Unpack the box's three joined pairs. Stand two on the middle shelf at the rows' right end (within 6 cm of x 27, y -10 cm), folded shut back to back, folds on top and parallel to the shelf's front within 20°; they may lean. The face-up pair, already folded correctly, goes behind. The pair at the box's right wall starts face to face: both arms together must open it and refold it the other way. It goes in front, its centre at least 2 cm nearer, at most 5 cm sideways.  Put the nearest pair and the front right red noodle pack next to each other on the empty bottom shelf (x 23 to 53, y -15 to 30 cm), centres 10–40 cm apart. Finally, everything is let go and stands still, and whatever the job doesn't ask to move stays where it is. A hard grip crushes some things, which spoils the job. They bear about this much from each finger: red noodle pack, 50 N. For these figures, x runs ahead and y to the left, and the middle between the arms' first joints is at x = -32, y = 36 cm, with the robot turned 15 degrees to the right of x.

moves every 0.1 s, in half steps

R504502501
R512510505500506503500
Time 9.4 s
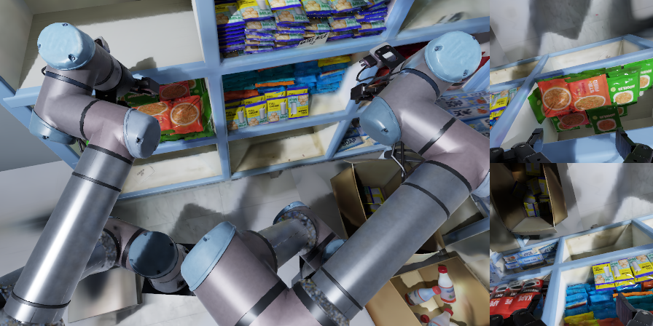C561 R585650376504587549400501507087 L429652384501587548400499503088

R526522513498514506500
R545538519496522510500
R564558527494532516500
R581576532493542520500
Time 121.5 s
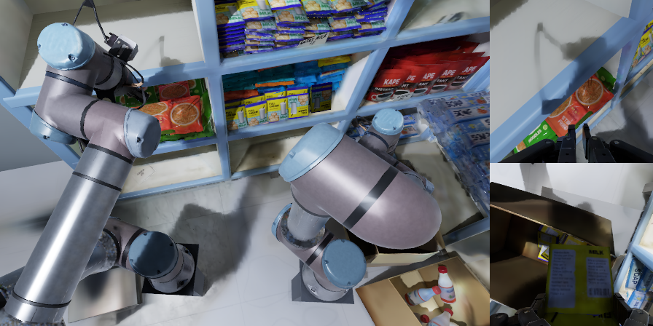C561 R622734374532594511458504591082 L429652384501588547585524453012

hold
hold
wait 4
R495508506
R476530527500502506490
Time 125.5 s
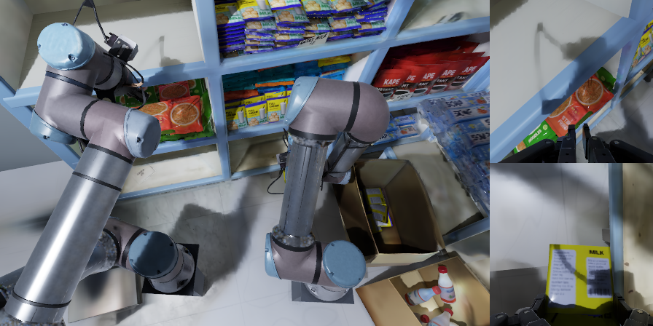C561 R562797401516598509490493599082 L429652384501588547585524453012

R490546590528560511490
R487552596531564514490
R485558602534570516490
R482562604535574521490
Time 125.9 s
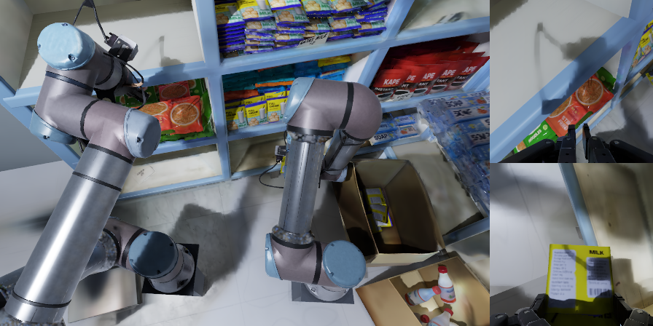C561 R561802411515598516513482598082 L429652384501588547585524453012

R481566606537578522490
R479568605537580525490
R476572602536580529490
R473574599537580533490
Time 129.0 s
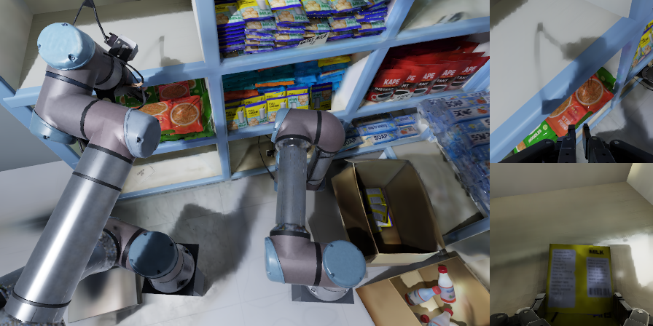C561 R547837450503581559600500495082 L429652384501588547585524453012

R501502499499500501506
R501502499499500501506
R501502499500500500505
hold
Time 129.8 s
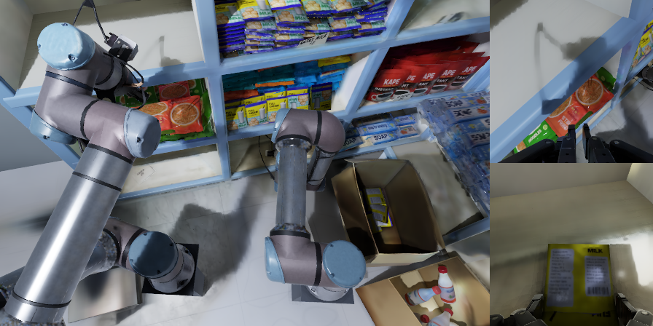C561 R547837450502581559600500495087 L429652384501588547585524453012

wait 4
R498490493
R496466475
R495428448
R494384420
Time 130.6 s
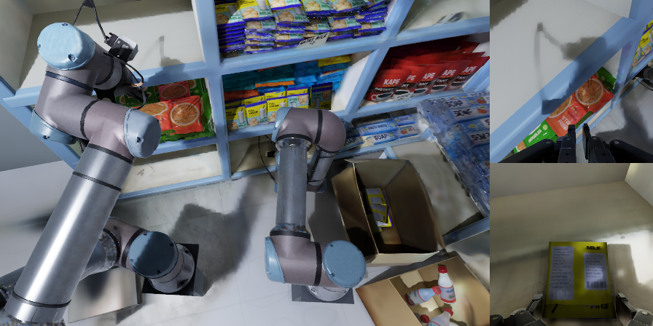C561 R547836448503581559600500495087 L429652384501588547585524453012

R492350389
R492328367
R490324358
R489338365
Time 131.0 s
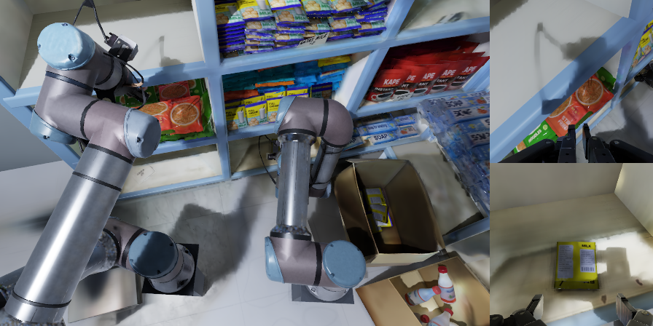C561 R546818434503581559600500495087 L429652384501588547585524453012

R491370390
R494412425
R496446456
R497470479
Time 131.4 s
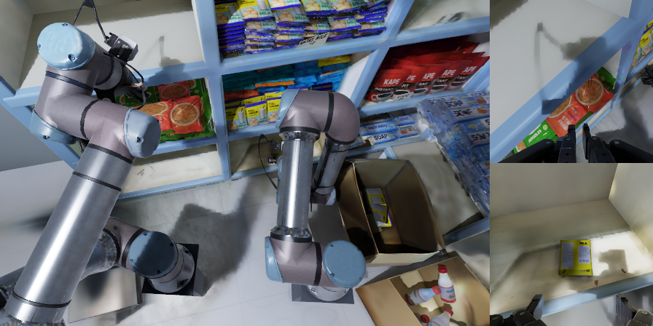C561 R545804421503581559600500495087 L429652384501588547585524453012

R499484492
R500490497
R500494500
hold
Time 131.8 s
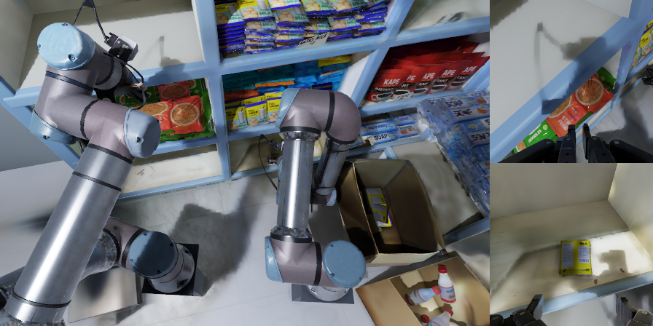C561 R545802420503581559600500495087 L429652384501588547585524453012

hold
hold
hold
hold
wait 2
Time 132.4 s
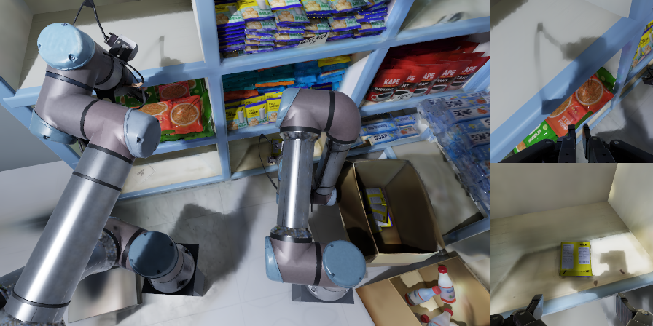C561 R545802420503580559600500495087 L429652384501588547585524453012

hold
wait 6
R496496502500496497500
R483488501504488493500
R462474501510476482500
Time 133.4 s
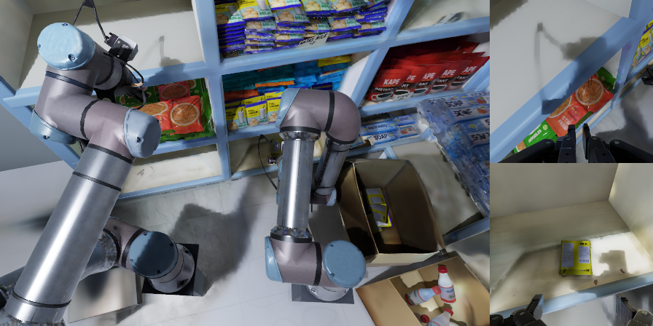C561 R545802420503581559600500496087 L429652384501588547585524453012

R436456500517460472500
R412436497525446460500
R389420490532432451500
R371406482538424442500
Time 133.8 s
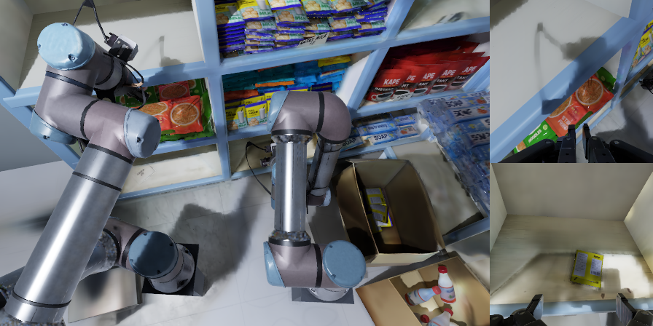C561 R535796420501575566597484517087 L429652384501588547585524453012

R358394473543418436500
R350386461547416432500
R347380450550416429500
R350380440551420430500
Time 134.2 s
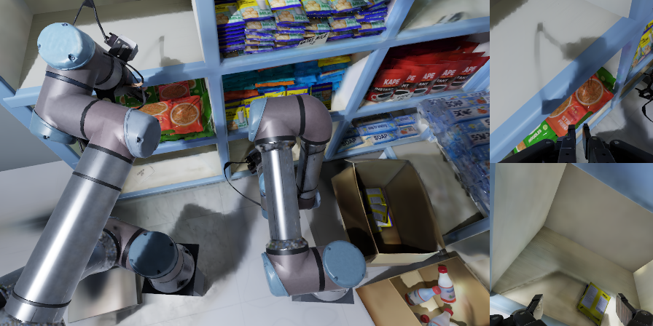C561 R518783416494562578578454542087 L429652384501588547585524453012

R360382432551426433500
R373388430550436437500
R390400432545446446500
R411418440538456457500
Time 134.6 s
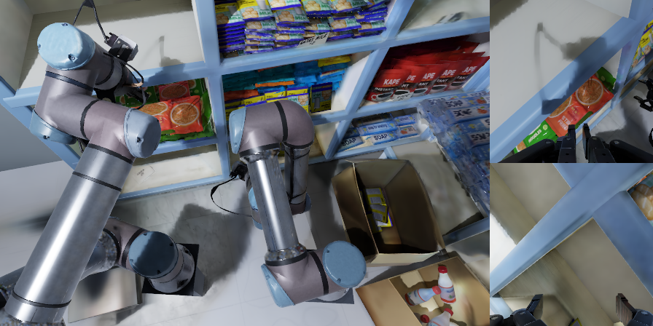C561 R504771409486549586552430548087 L429652384501588547585524453012

R435438453529468467500
R458460469519480479500
R476476482511488488500
R487488491505494494500
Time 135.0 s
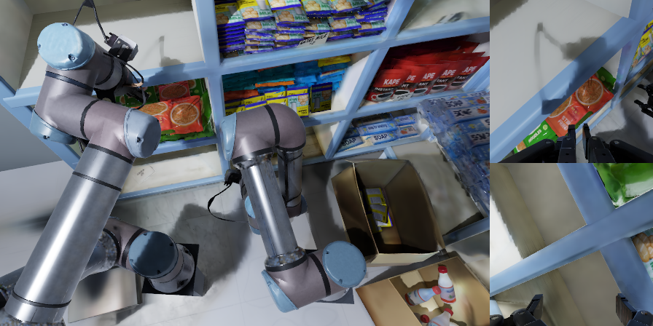C561 R496764404481541589536418545087 L429652384501588547585524453012

R493492496
R496496499
R497496500
R499496499
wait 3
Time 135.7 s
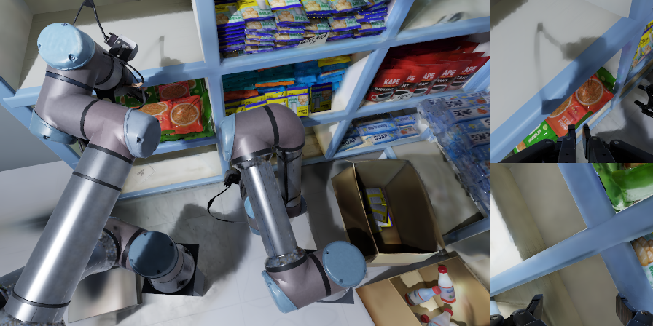C561 R496764403480541589535418545087 L429652384501588547585524453012

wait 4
R487490502505496497500
R452462506518486492500
R403420507539472483500
R350374501561458476500
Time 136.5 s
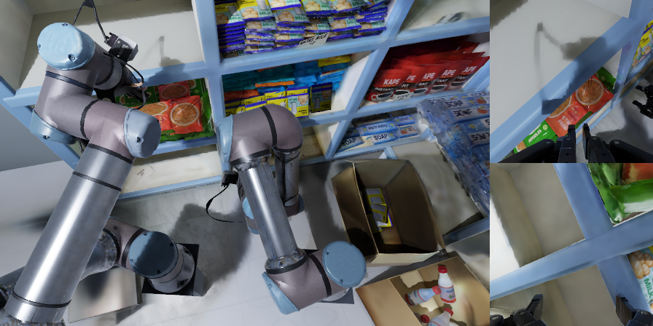C561 R491759404477535591530414541087 L429652384501588547585524453012

R306332483579450471500
R339360480567460476500
R328342459574460477500
R332340442574464480500
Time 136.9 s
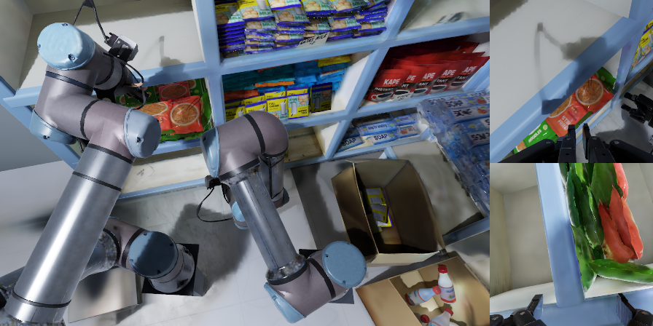C561 R472743402463514592516403521087 L429652384501588547585524453012

R339340432574468483500
R367366436563474486500
R409406452543482490500
R446442468527490494500
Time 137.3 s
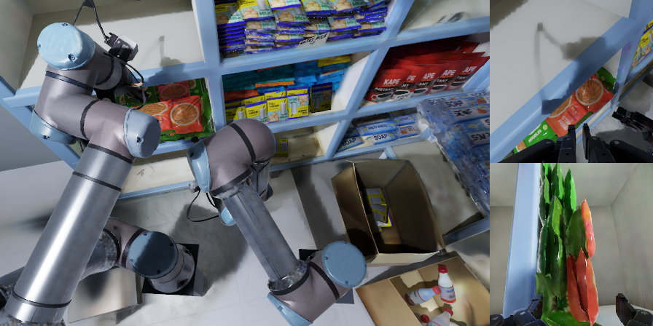C561 R453725395451490587508401493087 L429652384501588547585524453012

R472470483514496496500
R487484491507498498500
R493492496
R497496497
